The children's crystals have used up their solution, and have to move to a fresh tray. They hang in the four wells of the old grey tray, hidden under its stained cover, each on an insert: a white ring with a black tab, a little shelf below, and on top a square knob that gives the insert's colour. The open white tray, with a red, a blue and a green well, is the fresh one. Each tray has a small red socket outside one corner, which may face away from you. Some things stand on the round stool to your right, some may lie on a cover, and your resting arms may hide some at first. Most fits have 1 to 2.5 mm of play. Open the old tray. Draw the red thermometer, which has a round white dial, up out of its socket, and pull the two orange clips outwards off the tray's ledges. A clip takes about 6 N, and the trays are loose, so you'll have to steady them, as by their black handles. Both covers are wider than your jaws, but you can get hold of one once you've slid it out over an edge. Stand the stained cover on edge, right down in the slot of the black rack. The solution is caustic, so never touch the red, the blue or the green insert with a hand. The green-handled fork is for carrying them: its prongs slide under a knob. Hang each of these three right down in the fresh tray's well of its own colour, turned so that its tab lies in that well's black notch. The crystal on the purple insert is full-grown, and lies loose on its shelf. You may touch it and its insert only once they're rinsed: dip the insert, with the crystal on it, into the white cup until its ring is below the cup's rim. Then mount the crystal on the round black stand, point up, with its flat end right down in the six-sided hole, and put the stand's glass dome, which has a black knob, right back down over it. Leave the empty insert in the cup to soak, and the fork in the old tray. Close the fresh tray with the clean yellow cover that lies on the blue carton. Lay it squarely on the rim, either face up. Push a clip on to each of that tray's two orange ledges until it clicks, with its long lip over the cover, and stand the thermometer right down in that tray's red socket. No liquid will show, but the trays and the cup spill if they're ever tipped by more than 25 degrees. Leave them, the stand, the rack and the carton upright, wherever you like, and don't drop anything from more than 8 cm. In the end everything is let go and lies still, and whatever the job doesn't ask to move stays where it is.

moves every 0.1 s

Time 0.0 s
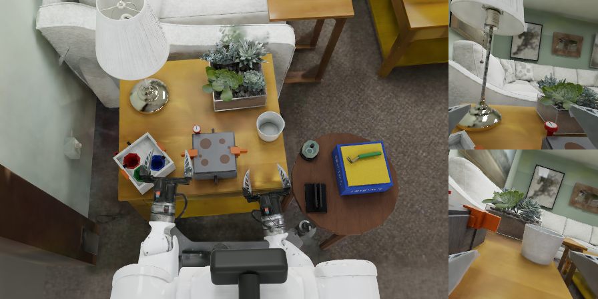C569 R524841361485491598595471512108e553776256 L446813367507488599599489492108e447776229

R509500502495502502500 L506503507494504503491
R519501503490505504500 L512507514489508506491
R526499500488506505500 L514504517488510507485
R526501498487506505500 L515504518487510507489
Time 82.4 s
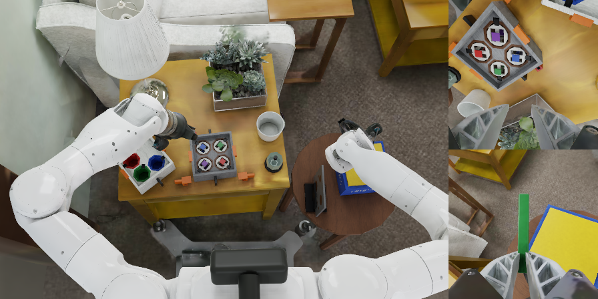C569 R589797370533581548553526419011e616713278 L465800380531591526419511558025e399703299

R477495501507491496491 L520489502500511500500
R476499500506492496491 L518490502500510499500
R469498503509491495491 L525490498499514498500
R470501500506491497491 L522491500500511499500
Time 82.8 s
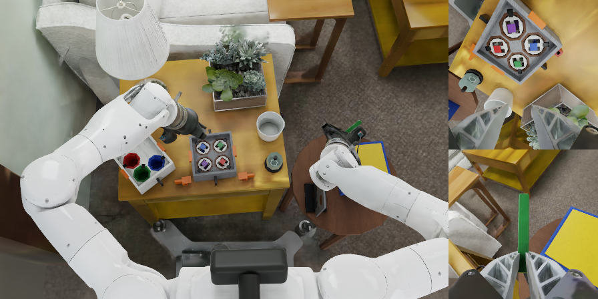C569 R579795371532573561564530430011e615715279 L474796380537591519431513571025e405699304

R470502500506491496491 L521490501500511499500e518486512
R467500503510490494491e493505516 L526489499499514499500e523485515
R468503500507491497491e493504515 L520490502500511500500
R469497504507491497491 L521491502500511499500
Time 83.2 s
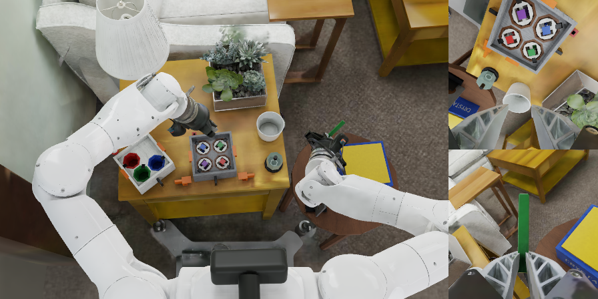C569 R569795371529564572574533441011e612717284 L483792379541590511445515582025e412695309

R465495508510490495491 L525490499499514498500
R470502501506492496491 L521491501500511499500
R468503500507491496491 L521491501500511499500
R465500503510489495491 L526490499499514499500
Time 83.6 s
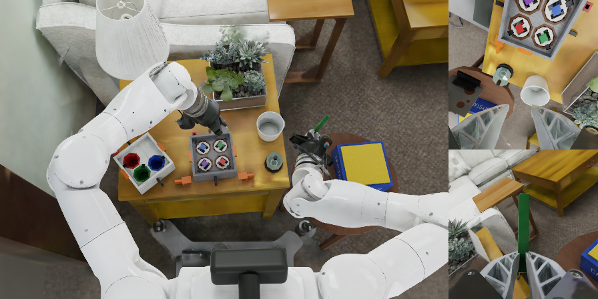C569 R559794374524553581582534453011e609721288 L491789378544590503458517589025e419694313

R471503500506491496491 L522491500500511499500
R471503500506492496491 L509496502500504500500
R466500503509490495491
R471503500506492496491
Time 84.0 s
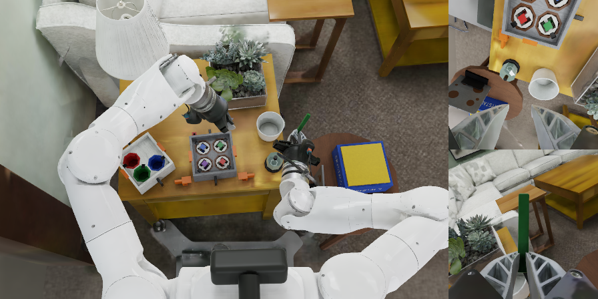C569 R545794374515541590590532470011e603727294 L497786378545589499467518593025e424693315

R471503501507492496491
R465501503509490495491e486523504
R472503500506492496491e490522499
R473506498506492496491
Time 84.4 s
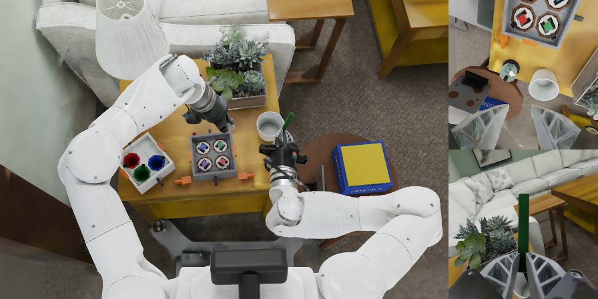C569 R534793376507529595594529484011e599734296 L497787378545589499467518593025e424693315

R467503500509490495491
R471503500506492496491
R471503500506492496491e489519497
R466502503510490494491e487522496
